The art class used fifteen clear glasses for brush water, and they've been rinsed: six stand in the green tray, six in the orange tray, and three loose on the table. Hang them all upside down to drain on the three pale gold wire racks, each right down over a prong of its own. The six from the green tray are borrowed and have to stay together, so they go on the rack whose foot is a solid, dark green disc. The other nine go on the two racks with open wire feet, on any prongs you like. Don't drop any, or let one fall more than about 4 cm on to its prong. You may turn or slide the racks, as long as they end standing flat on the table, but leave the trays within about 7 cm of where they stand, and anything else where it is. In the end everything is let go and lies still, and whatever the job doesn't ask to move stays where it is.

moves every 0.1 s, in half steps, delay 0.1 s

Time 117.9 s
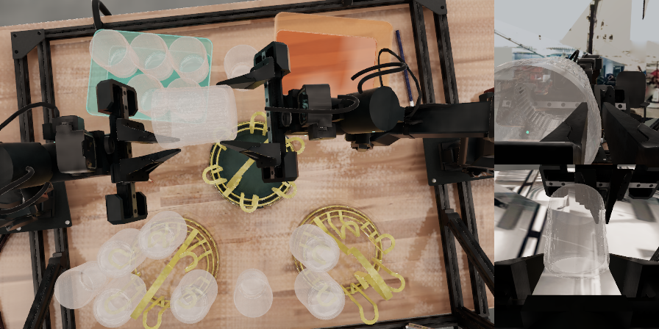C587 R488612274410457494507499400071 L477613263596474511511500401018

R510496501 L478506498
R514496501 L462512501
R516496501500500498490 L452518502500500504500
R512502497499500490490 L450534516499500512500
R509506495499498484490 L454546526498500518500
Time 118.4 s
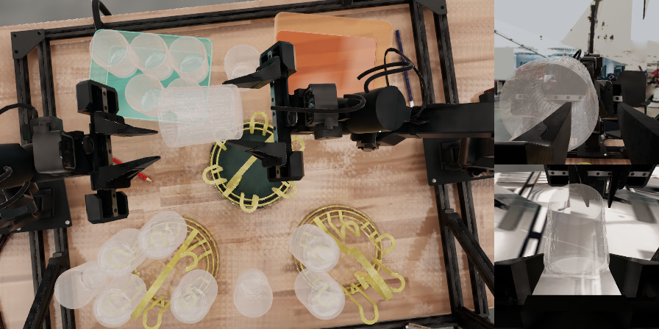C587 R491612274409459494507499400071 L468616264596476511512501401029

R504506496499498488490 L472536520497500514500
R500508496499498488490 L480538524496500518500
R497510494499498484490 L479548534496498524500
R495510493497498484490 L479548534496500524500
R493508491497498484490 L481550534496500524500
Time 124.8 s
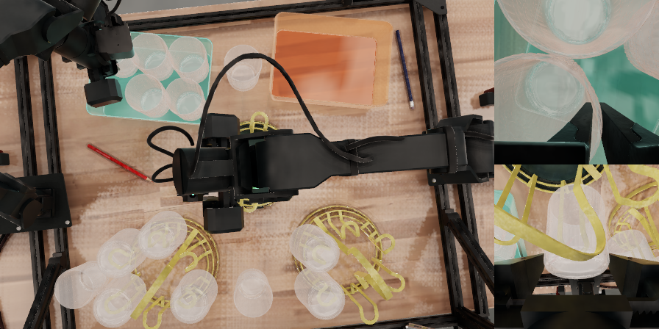C587 R479660254455589494504496400071 L430683311512599503520500402004

R500506498502500498490
R500506502
R500504502
hold
hold
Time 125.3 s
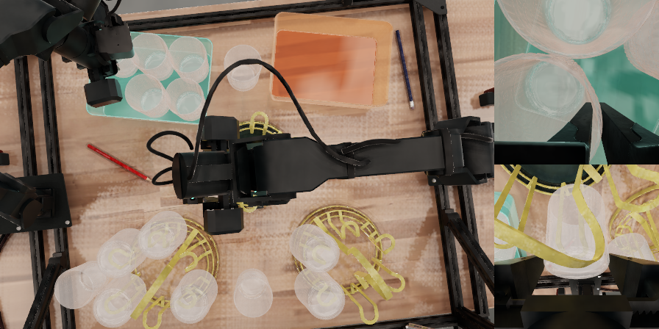C587 R479661254456590495504497400071 L430683311512599503520500402004

hold
R500500500502500498514 L500488500
R500500500500500498509 L498476500
R500496500500500500507 L500450500
R500494500 L500432500
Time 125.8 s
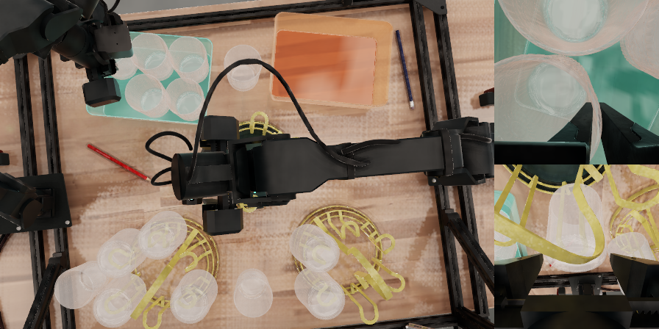C587 R479660254456590496504498400078 L430680310512599502520499402004

L502450502
R500480500500500500500 L500450500500500498497
R500466502500500504500 L500432498500500496497
R508454505499500514500 L511420491503500486497
R513456507500500522500 L516430479504502478497
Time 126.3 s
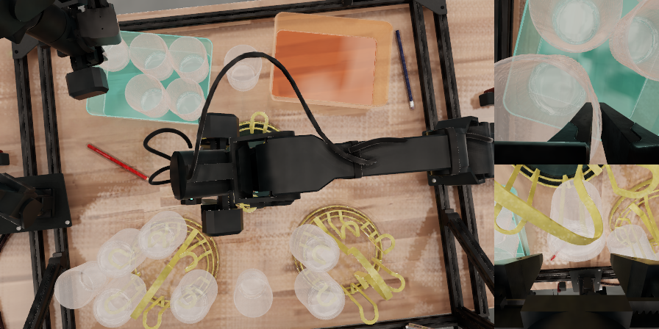C587 R479655254453588496504497400078 L431665310514599502521499402004

R521464510499500530500 L527446468507502466497
R529470513499500534500 L534454459507502463497
R531476515497500536500 L542462452508504459497
R531476515499498536500 L545464450506502458497
R531472517499498536500 L544464452506502458497
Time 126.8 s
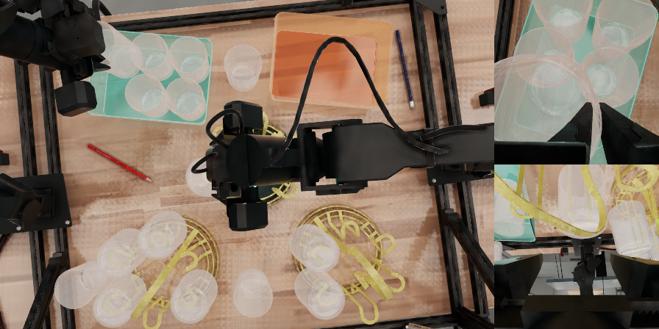C587 R484646257430572494505497400078 L439653301542590506519498402004

R528470519499500536500 L544462454508502461497
R526470518497500536500 L544460454508502461497
R524468518499500536500 L544460454508502461497
R522468518499498536500 L544456456508502459497
R520466520499498536500 L544452458508504459497
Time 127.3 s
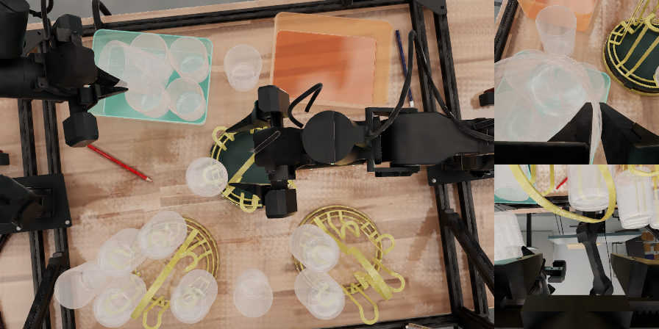C587 R491637262411545493506497400078 L450644289570570511517498402004

R518466520499498536500 L544450458508504459497
R516464522499500536500 L544450460508502459497
R514464521499500536500 L542450460506502458497
R514464521497500536500 L542450460506502458497
R512462521497498536500 L540448461508502459497
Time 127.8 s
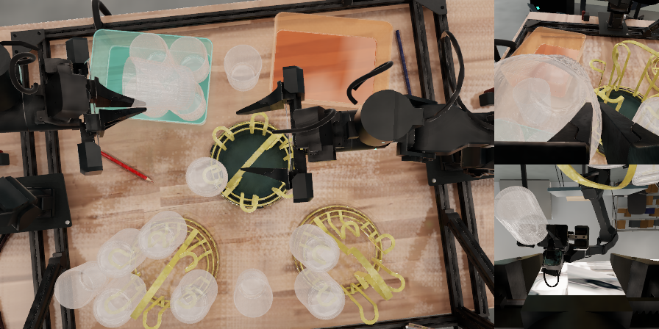C587 R495628267401514492508498400078 L461633279590541512515497401004

R510460521497498536500 L540448459508502459497
R508460521499500536500 L538448461506502460497
R508464521499500536500 L538448461506502458497
R506464521499500536500 L533452465506500458497
R504464518499500536500 L529456466508500459497
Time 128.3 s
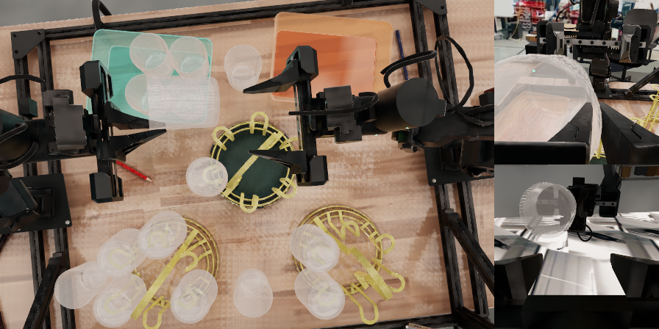C587 R497617273402481492509499400078 L471621269599507512512498401004

R499472512497498530500 L522464474508500461497
R495478510498498526500 L518470480505502462497
R493488505499500516500 L509478487504502472497
R496494502499500508500 L505486492502500480497
R496500500 L500492498501498490497
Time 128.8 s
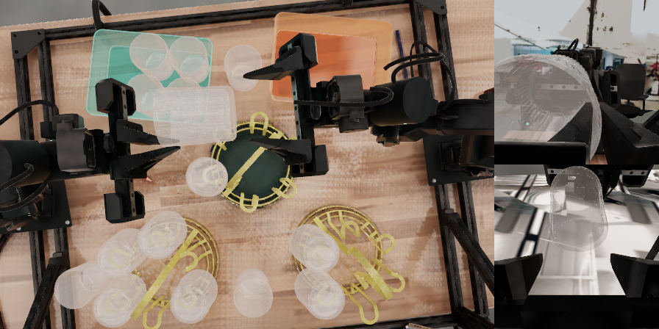C587 R497610275409459491510500400078 L477615264597478511511500401004

R496500502 L500494498
R494502501 L498494500
R496502502 L498494500
R496504500 L500494500
R496502500 L500494500
L498494500
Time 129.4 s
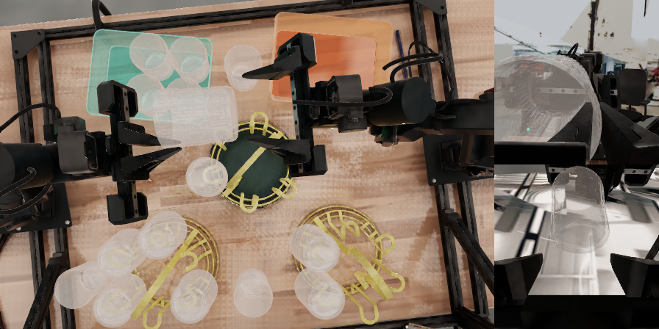C587 R497610275409459491510500400078 L477614263596476511511500401004

hold
hold
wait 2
R494502497
R488506495500502500500
R484506495500504500500
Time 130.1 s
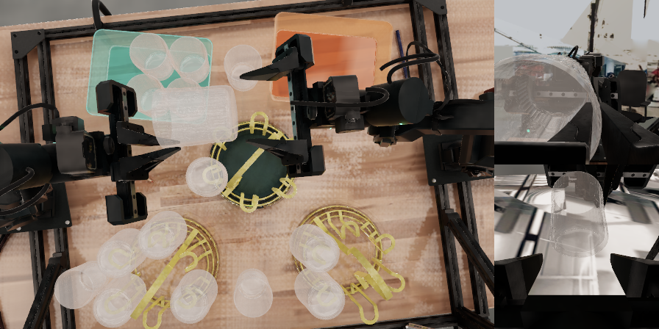C587 R496611275409459491510500400078 L477614263596475511512500401004

R484504497
R484502499
R484502499
R484500499
R486500499
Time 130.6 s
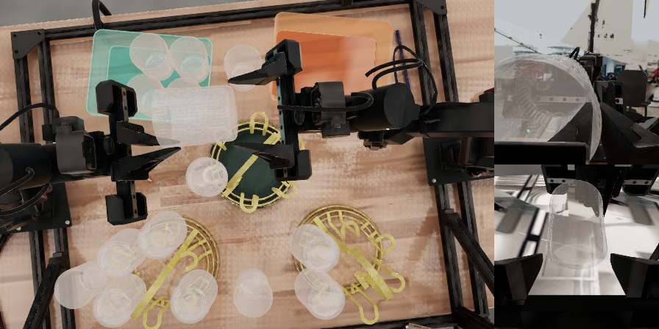C587 R492612274409459492508500400078 L477614263596475511512500401004

R490500499
R492500499
R490500499500502502500
R490500499
R494498499
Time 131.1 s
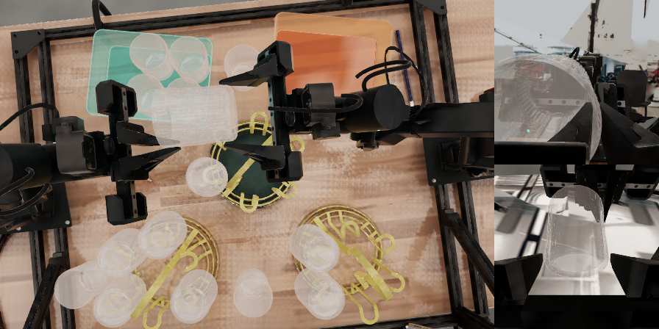C587 R489612274409459493508499400078 L477614263596475511512500401004

R498498502500500500478
R498500502500500500478
R500500500500500500486
R500500500500500500486
R500500500500500500486
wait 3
L500502500500502500527
L498500502502500500527
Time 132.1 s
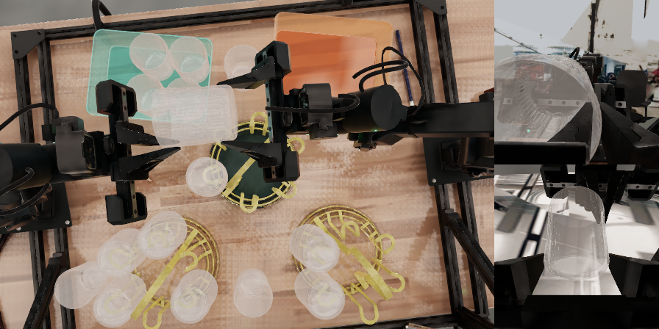C587 R489612274409459493508499400071 L477614264596475511512500401007

R504500500 L488502499502500500520
R510494501 L480508498
R516496499 L464512501
R522496496 L452516502498500502500
R529500491499502492490 L451534514495498512500
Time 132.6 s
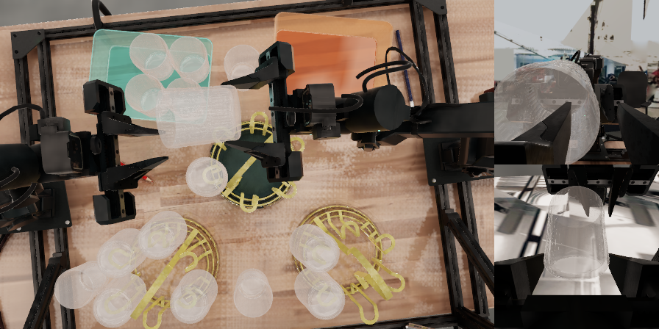C587 R490613274409460493508499400071 L471614264596474511512501401029

R533504485499504484490 L452548526492496519500
R523502486499502488490 L470534519495496514500
R520506482499502486490 L480536522493496515500
R522506476498504478490 L479548534490494521500
R520508476498504478490 L479550532490494523500
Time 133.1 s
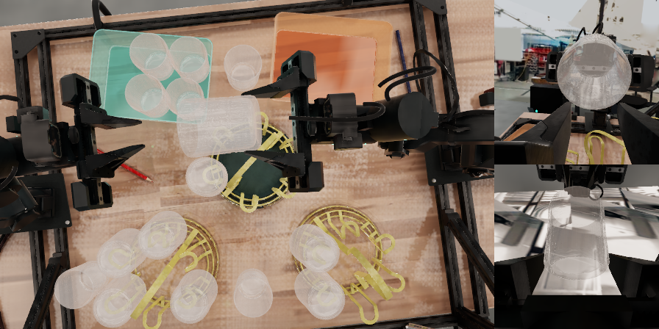C587 R497614270404471495506498400071 L462623269598487516516496401029

R520510474498506476490 L481548532490494523500
R523510468496506474490 L481554538488492527500
R516508473498504480490 L483542531490494521500
R515508471498504478490 L485544531490494523500
R515510463499506472490 L481552538487492529500
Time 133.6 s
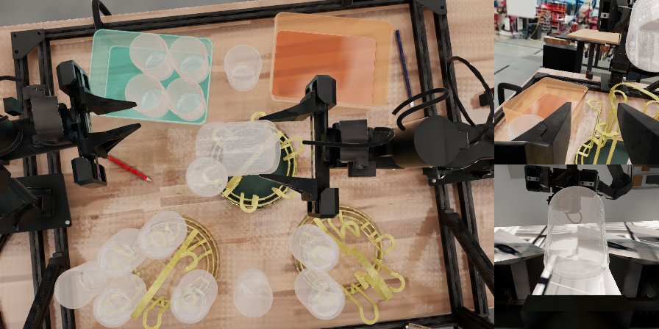C587 R502617263400492500501496400071 L457634278597509522523491403029

R512506473498506480490 L485540529490494521500
R510508473498506478490 L486538527490494521500
R510508461497506472490 L483546535488492527500
R509510449497506466490 L478556542483490535500
R504512452497508466490 L478554540483490535500
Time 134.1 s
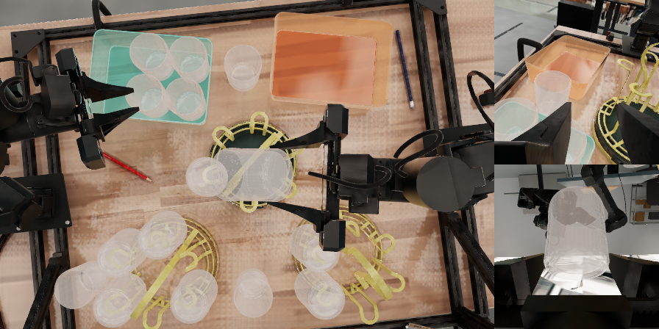C587 R505620253401516504495496400071 L453646286591533527532487406029

R498512454497508466490 L479550538483490533500
R496512453495508465490 L481548536485490533500
R490512459495508465490 L481544532485490535500
R487514461497508464490 L481544528483488535500
R485518467497506464490 L481540528483488533500
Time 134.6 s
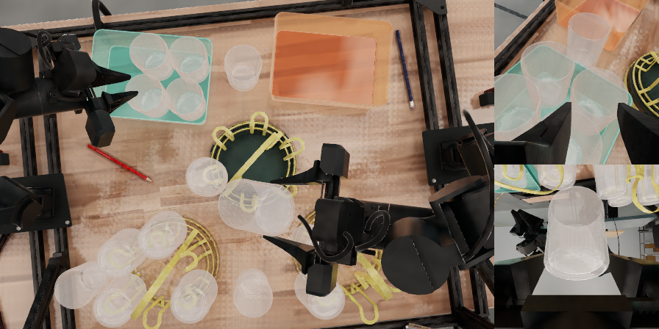C587 R504624242412546510487497401071 L448658295574561527544486411029

R486522475497506464490 L484540527483488535500
R485526485497506466490 L484534523483490535500
R487528491497506466490 L486532519485490535500
R490526497497506466490 L487530515483490533500
R494524501497506470490 L489528513485490531500
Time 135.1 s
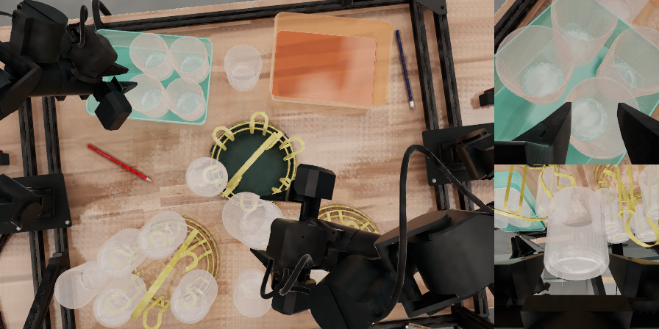C587 R501631237431571514480500402071 L444666301550584523555489417029

R498514504500504482490 L491518507488492519500
R497510506499504486490 L493516505490494519500
R497510506499502488490 L493516505488492523500
R497510506499502490490 L493514505490492521500
R498510504501502494490 L494514503490494519500
